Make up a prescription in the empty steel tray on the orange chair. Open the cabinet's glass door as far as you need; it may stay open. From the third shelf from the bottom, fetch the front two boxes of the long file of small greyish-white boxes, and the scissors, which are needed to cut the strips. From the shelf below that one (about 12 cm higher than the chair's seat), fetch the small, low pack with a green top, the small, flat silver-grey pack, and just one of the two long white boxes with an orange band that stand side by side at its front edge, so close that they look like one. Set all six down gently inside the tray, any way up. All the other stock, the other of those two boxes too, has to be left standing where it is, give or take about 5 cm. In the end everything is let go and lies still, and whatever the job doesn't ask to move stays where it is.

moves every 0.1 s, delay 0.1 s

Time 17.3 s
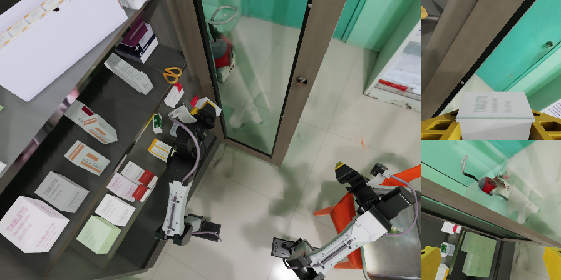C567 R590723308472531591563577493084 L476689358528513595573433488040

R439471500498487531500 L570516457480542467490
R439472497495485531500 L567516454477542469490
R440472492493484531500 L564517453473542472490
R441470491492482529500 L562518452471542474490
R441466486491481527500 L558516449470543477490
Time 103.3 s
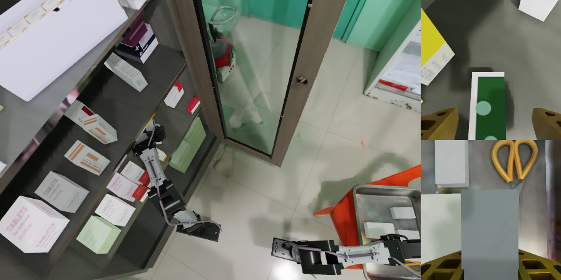C567 R645786239545589497493500400024 L399771375493573568599498512059

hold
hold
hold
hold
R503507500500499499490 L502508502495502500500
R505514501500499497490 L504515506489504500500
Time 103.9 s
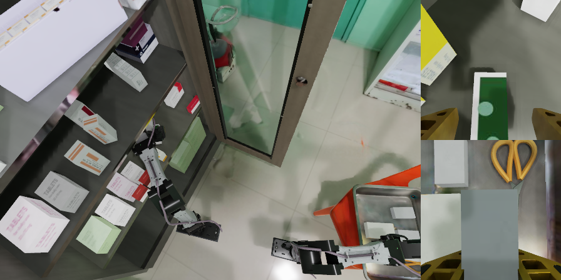C567 R645786238546589497493500400024 L399771375493573568599499512059

R502527502 L502521510486504500500
R498537503500497501490 L500523514486504501500
R495536503500497503490 L501520516489504501500
R494530503500497503490 L503517516491503501500
R495521502500497503490 L505513515493503501500
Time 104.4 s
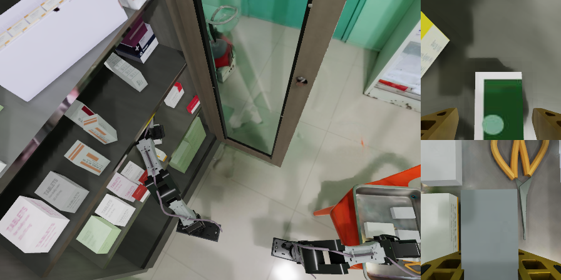C567 R646800238547588497492500400024 L396781378496586551599498511059

R495516502500497502490 L505510514495503501500
R497510503500497502490 L506505511498503501500
R498504503 L507503507499503501500
R500500503500497500524 L508501504499503501460
R500499503500497500524 L508501503500503501460
